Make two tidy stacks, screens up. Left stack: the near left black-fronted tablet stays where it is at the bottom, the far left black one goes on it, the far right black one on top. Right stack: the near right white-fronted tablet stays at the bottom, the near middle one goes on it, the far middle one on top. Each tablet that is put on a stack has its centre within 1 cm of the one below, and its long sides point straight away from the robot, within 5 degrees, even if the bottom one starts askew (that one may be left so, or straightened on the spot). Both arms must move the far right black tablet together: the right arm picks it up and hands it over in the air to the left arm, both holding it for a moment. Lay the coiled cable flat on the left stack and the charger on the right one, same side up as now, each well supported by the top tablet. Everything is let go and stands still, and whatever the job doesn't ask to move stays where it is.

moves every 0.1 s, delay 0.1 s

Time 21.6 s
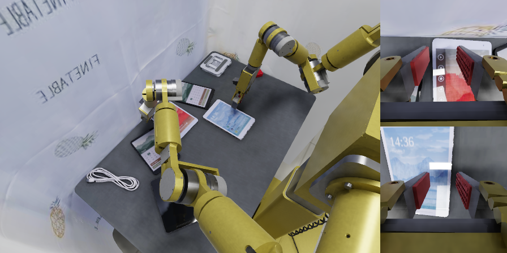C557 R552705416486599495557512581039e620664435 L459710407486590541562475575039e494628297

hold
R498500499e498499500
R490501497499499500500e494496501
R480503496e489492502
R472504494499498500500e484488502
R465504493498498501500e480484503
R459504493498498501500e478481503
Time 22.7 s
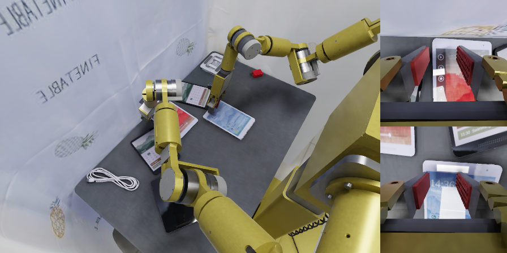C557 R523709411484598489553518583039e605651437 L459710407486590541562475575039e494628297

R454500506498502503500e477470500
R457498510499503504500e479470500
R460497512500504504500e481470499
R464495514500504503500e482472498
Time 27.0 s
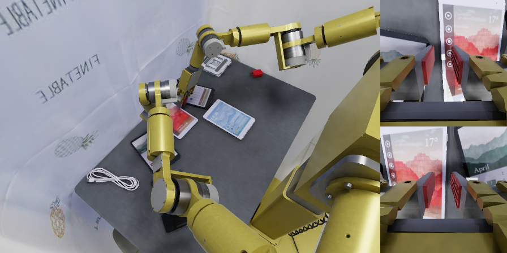C557 R490712421472595488559526576024e590629435 L468712394500594533565475572024e489629292

R500502499 L501501501
hold
hold
hold
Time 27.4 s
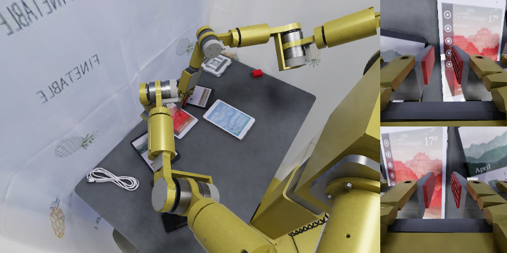C557 R490712421473595488559526576024e589629434 L469712394500594533565475572024e490630292

hold
R498503498 L502504502
R497506496 L505507503
R497506496 L505507503
R497505496 L503506503
R498503497 L502504503
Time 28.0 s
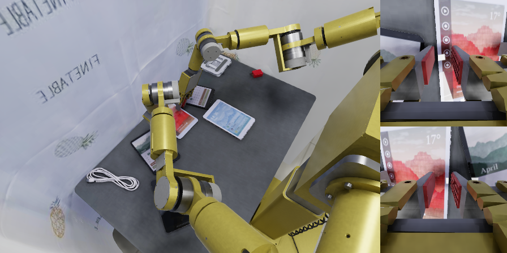C557 R488714419472595488559526576024e588629432 L470715395500594533565475572024e491630293

R499502497 L502502502
R498501497 L503500503
R497500497 L503500503
R497499497 L503500503
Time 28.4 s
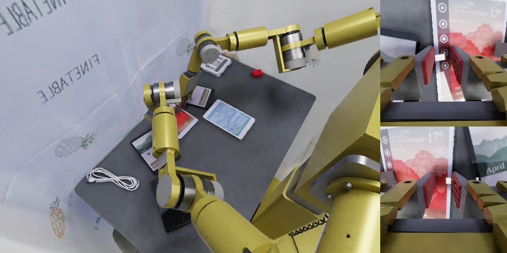C557 R488715418473595489559526576024e588628431 L471716396500595533565475572024e492630295

R497499497 L503499503
R496497495 L504497505
R496495494 L504495506
R497493496 L504493504
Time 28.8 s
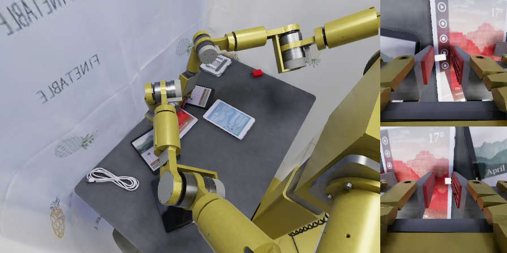C557 R487715418473596490559525577024e586626429 L471716397499595531565476572025e493629296

R498491497 L503491502
R498489498 L502488502
R498487498 L501487502
R499491498 L501492502
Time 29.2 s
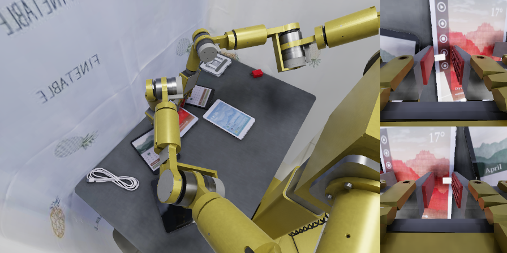C557 R487712418474596490559524577025e586625429 L471713396499595531565477572026e492628296

R498497498 L502497502
R498499498 L502499502
R499499498 L502499502
R499499498 L502499501
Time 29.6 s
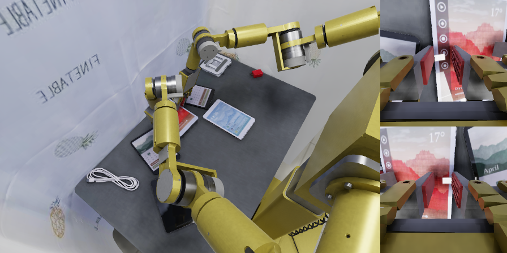C557 R487711418474596490560524577025e586625430 L471712397499595531565477572026e492627296

R499499498 L502499501
R499499497 L502499502
R499499498 L502499502
R498499498 L502499501
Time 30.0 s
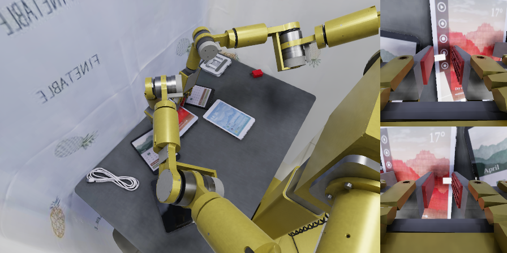C557 R487711418474596490559524577025e586625430 L471712397499595531565477572026e492627296

R499499498 L502499502
R499499498 L502499502
R499499498 L502499501
R499499498 L502499501
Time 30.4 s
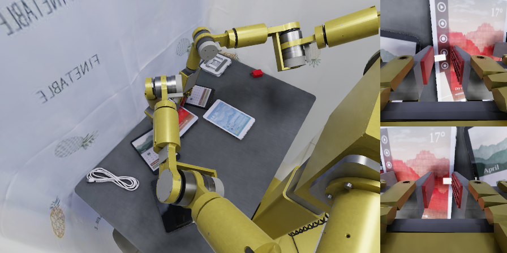C557 R487711418474596490559524577025e586625430 L471711397499595531565477572026e492627296

R498499498 L502499502
R498499498 L502499502
R499499497 L502499502
R499498498 L502499501
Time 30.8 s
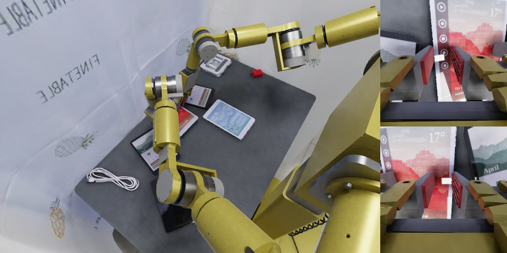C557 R487711418474596490560524577025e586625430 L471711397499595531565477572026e492627296

R498498498 L502499501
R498499498 L501499502
R499499498 L501499502
R499499497 L502500501
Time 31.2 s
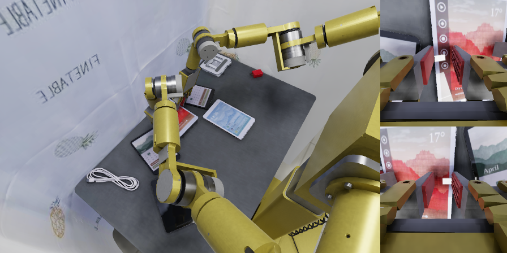C557 R487711418474596490560524577025e586625430 L471711397499595531565477572026e492627296

R499499498 L502499501
R499499498 L502499502
R498499498 L502499502
R499499498 L502499501
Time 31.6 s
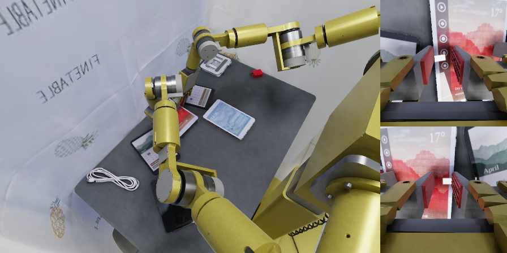C557 R487711418474596490559524577025e586625430 L471711397499595531565477572026e492627296

R499499498 L502499502
R498499498 L502499502
R498499498 L502499502
R499499498 L502499502
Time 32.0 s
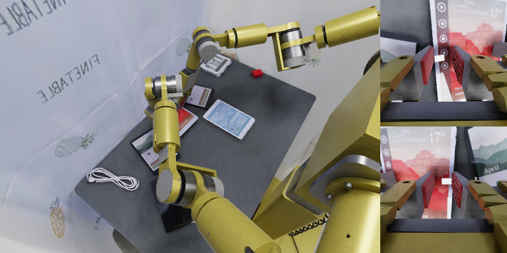C557 R487711418474596490560524577025e586625430 L471711397499595531565477572026e492627296

R499499498 L502499501
R499499498 L502500501
R499499498 L502500502
R499498497 L502499502
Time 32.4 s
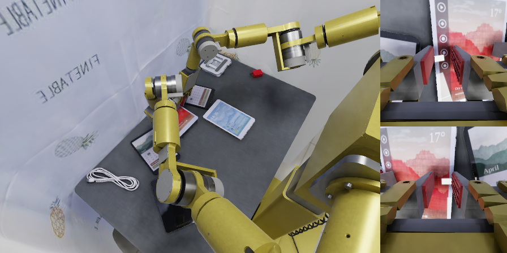C557 R487711418474596490559524577025e586625430 L471711397499595531565477572026e492627296

R498498498 L502499501
R498499498 L502499501
R499499497 L502499502
R499499497 L502499502
